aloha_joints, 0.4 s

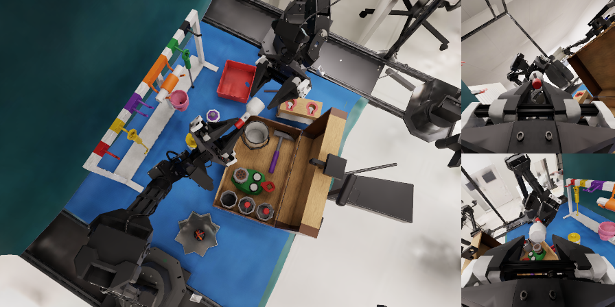R joints 28 -27 52 -102 42 135, -39 -102 279, 23 96 -18, 90 -28 -33, 56. L joints 11 20 34 41 -90 19, -18 -17 262, -45 -79 42, -76 9 -64, 18. Camera -118 201 891, 12 -22 -97, -87 -49 0
[0.186, 0.341, 0.593, 0.710, -1.564, 0.325, 0.27, 0.495, -0.467, 0.907, -1.786, 0.732, 2.348, 0.82]

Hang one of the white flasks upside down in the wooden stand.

[0.186, 0.341, 0.593, 0.710, -1.564, 0.325, 0.07, 0.452, -0.424, 0.884, -1.842, 0.697, 2.390, 0.82]
